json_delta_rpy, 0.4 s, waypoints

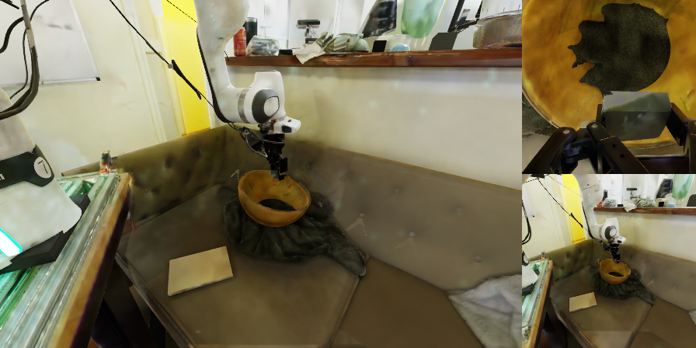R 570 214 236, 11 0 -99, -2 100 0, 59. Camera 285 -410 609, 29 83 -48, 94 -34 -2

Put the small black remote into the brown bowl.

{"arm": {"position": {"x": 9.2, "y": 2.2, "z": -107.7}, "rotation": {"roll": 0.2, "pitch": -0.5, "yaw": -0.1}, "grip": 0.21}}
